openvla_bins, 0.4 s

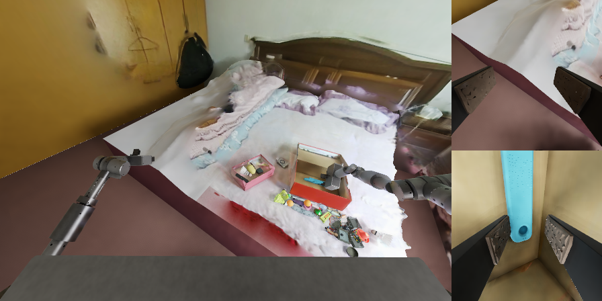R 676 210 1057, 10 40 91, 37 -86 34, 44. L -443 48 842, 0 1 100, 100 -2 0, 78. Base. Camera 918, 1 -73 -68

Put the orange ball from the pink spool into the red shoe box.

119 120 123 130 121 129 143 128 128 128 128 128 128 255 128 128 128
